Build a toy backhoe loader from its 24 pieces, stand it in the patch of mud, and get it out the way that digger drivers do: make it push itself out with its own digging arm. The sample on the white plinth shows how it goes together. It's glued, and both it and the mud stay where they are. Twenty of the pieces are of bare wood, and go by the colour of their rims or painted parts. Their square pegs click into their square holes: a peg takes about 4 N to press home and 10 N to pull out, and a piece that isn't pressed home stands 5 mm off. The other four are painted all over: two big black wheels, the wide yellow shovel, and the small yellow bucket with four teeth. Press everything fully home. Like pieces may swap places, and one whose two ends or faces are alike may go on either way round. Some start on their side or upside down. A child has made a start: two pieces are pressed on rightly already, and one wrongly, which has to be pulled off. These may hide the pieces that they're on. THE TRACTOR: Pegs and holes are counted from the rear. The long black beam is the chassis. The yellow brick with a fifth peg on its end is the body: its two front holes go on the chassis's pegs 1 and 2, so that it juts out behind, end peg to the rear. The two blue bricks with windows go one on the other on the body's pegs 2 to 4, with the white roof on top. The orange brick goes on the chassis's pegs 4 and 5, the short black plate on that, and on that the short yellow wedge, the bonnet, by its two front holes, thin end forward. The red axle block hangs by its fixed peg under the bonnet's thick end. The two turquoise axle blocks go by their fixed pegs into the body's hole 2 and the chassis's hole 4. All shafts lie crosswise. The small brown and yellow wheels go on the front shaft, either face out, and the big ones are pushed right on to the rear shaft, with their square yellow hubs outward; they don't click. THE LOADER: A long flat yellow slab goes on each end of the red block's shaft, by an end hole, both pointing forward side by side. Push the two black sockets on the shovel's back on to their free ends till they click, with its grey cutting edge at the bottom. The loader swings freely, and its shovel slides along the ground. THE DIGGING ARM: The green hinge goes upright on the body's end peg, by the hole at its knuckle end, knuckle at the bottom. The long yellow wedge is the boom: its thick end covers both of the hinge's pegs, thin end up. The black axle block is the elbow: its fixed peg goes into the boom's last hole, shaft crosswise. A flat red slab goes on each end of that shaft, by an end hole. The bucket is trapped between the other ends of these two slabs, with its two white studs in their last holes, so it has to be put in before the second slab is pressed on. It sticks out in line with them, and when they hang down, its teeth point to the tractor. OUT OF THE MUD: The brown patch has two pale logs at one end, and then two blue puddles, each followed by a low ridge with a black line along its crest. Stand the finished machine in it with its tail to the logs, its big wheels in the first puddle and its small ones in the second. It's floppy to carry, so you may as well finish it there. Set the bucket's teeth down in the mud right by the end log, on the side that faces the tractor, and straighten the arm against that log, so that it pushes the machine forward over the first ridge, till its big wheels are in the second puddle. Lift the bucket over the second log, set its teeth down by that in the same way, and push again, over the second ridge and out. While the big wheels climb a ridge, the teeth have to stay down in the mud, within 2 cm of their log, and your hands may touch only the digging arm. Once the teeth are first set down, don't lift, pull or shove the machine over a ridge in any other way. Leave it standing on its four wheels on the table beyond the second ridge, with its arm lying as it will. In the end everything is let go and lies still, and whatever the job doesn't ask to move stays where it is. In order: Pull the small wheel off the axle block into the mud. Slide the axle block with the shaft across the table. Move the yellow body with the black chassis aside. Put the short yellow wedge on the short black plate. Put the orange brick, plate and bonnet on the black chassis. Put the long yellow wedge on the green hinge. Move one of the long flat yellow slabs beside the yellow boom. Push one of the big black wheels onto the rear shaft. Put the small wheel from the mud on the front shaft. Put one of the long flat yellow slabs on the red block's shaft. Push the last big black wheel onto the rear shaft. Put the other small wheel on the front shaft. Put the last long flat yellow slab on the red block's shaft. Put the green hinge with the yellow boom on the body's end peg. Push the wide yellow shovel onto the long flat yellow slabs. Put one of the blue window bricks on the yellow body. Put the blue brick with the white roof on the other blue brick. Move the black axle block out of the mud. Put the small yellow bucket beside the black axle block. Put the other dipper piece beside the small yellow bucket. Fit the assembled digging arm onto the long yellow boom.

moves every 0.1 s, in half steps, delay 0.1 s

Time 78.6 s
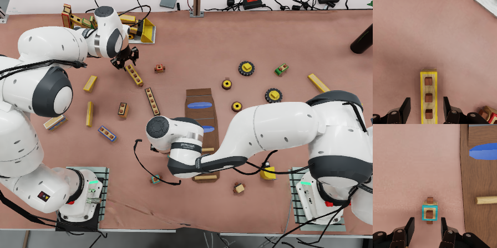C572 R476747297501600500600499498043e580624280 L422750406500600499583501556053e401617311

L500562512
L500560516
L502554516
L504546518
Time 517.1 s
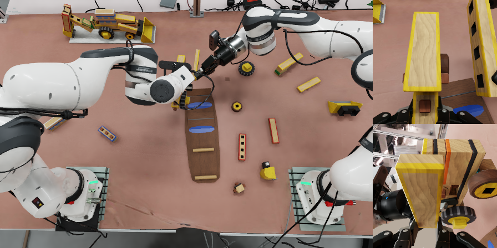C572 R504710368420515441506598517031e634644334 L487725367509585551599497486032e401602283

R470528524496502504490
R470524524496502504490
R474520522
R474518518
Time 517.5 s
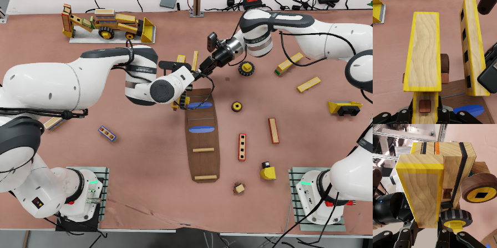C572 R502713369420513442505599515031e632648335 L487725367509585551599497486032e401602283

R472516518
R474514516
R474512516
R480512514
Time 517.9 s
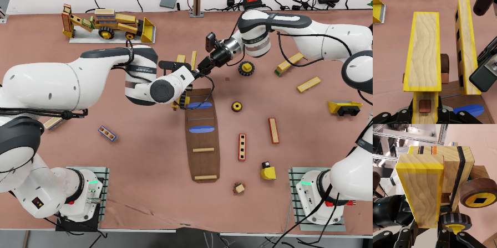C572 R500714370420513442504599515031e631649335 L487725367509585551599497486032e401602283

R482512514
R486514514
R486514514
R486514512
R486514512
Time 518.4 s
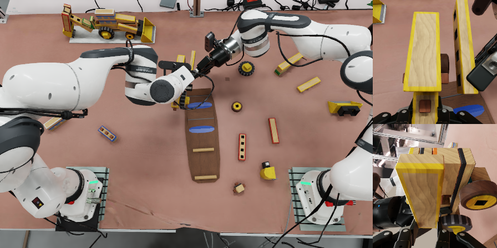C572 R500714370420512442504599515031e630650336 L487725367509585552599498486032e401602283

R488514510
R490512508
R496506504
hold
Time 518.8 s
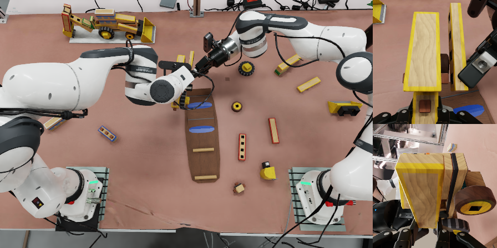C572 R498716372419511442504599514031e629653336 L487725367509585552599498486032e401602283

R502494500
R502492498
R502492496
R504496494
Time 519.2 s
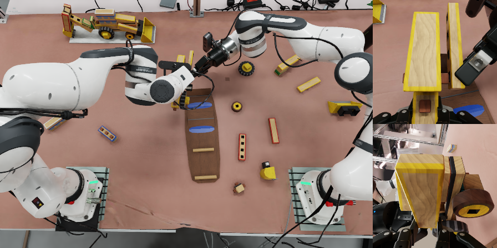C572 R497716372419511442504599514031e629654337 L487725367509585552599498486032e401602283

R506498496
R506500496
R506500496
R506500496
R506500496
R506500496
R504500494
R504498494
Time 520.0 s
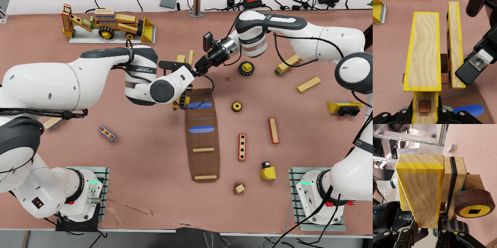C572 R498716372419511442504599514031e629654337 L487725367509585552599498486032e401602283

R502498494
R502496496
hold
hold
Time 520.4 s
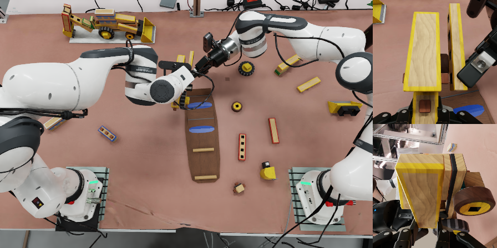C572 R498716371420511442504599514031e629653337 L487725367509585552599498486032e401602283

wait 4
R498502504
R498502506
R496502506
R496502506
R494502506
R494502506
R492502506
R492502506
R490502506
R490502506
R488502506
R488502506
R486502506
R484502508
R484502508
R484502508
R482502508
R482502508
R482504510
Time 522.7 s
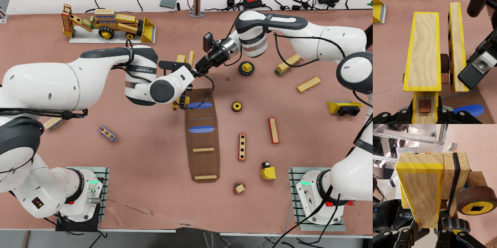C572 R498715371420512441504599514031e629653336 L487725367509585552599498486032e401602283

R484506510
R488508510
R490508508 L504500498
R492506508 L506498498
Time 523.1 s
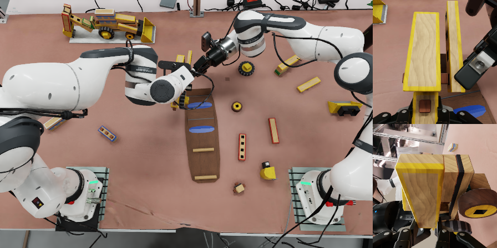C572 R496715371420512441504599515031e628653336 L486725367508585552599498487032e401602283

R494506508 L506498498
R494506508 L506498498
R494506508 L506498498
R494506508 L508498498
R494506506 L508498498
R496504504 L508498496
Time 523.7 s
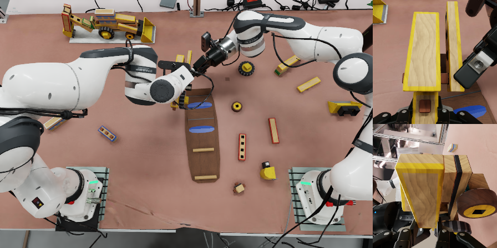C572 R496715372420512441504599514031e628654337 L486725367508585552599498487032e401602283

R496500502 L508498496
L506500498
R502500504 L504500500
R504500502 L504500500
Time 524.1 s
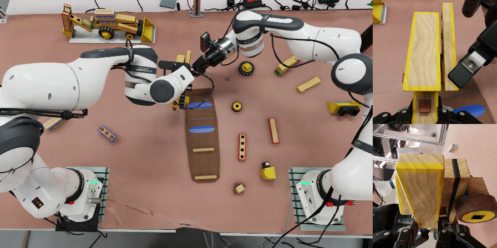C572 R495715372420511441504599514031e627655337 L486725367509585552599498487032e401602283

R504500502 L504500500
R498500504 L508500498
R494500504 L514498496500502498490
R490498504 L518498494
R486498506500502500490 L522496494500504496490
R480498506 L526496492500504496490
R478498508500504502490 L530496490500506496490
R474498508 L530496490500506496490
R472498510 L534496488500506496490
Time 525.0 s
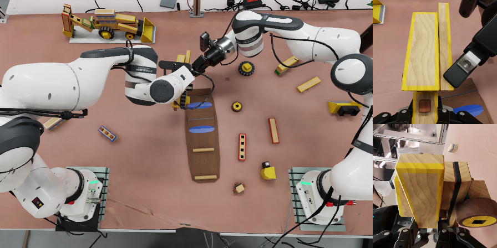C572 R494715372420511441504599514031e626655337 L487725367510585552599497486032e401602283

R468498510 L540494488500508494490
R466498510500506502490 L544494486500508494490
R468496510500506502490 L544494486500508494490
R468496510 L544494484500508494490
R468496508 L546494484500508494490
R468496508 L544494484500508494490
R474498508 L536496488500506496490
R478498506500504502490 L528496490500504496490
R480500506 L524498492
R484500506 L518498494500504498490
R488500504500502500490 L512500496500502498490
R492502504 L506500498
R492502504 L506502498500500500490
R494502502 L502502498
R496502502 L498502500
R496502502
R496502502
R496502502
R496502502
R496502502
R496502502
R496502502
R496502502
R496502502498500500490
R496500502494500502490
R498500502486502502490
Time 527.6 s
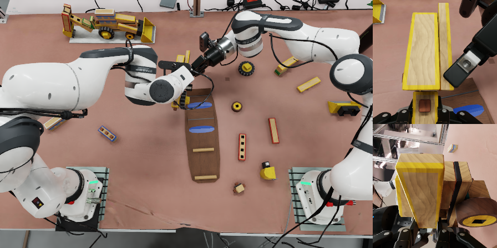C572 R494715372420511441504599513031e626656337 L487725367510585551599497486032e401602283

R498498502478502504490
R500498504470500506490 L504498500
R500496504464500508490 L506496502
R500496504466500508490 L506496502
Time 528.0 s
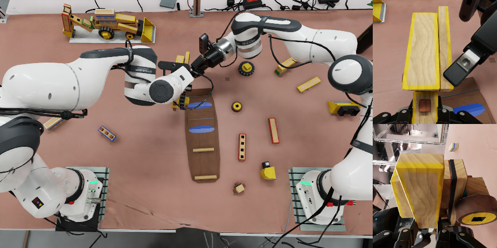C572 R494716372420506441504600504031e626659337 L486726367509585551599497486032e401602283

R500496504470502508490 L504496502
R500496504476502506490 L504496502
R500496504482502504490 L504496504
R504496506488500504514 L506494504
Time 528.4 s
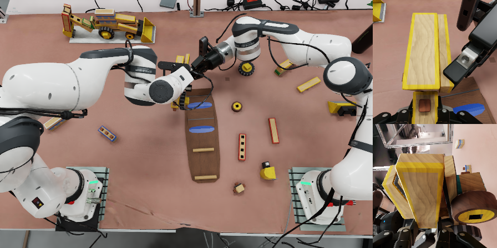C572 R493716372419496441502600491031e626664339 L486726366509585551599497486032e401602283

R506496508492500502512 L506494504
R506496508494500502512 L506494504
R506494506496500502507 L504494504
R512492502 L494500506
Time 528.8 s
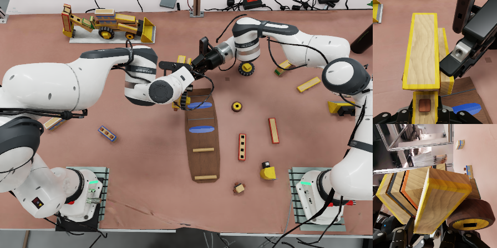C572 R493716373419494442502599488044e626666339 L488725366511585551599496485032e401602283

R518492504 L492500506
R536494516 L492500506
R552496529 L492502504
R566500535 L494502502
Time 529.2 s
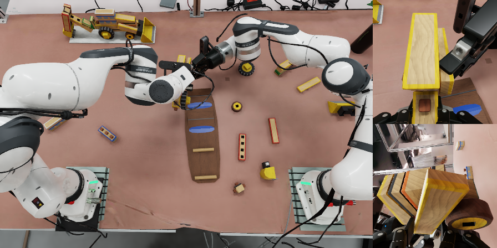C572 R494716374418494442502599487043e626666339 L488725367511585551599496485032e401602283

R572500535 L494504500
R558508517500494498500 L496504498
R542514496504492494500 L496504498
R532522470508486484500 L496504498
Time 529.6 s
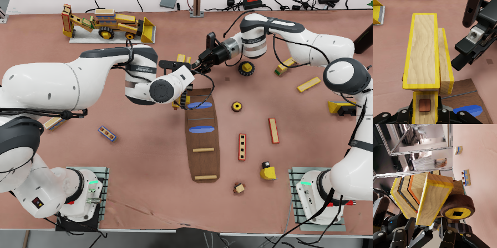C572 R501718382417495445502599487043e629667339 L487725367510585552599497485032e401602283

R526528454512482476500 L496504498
R531542446518480464507 L496504498
R537554442522478454507 L496504498
R549560444527478448507 L496504498
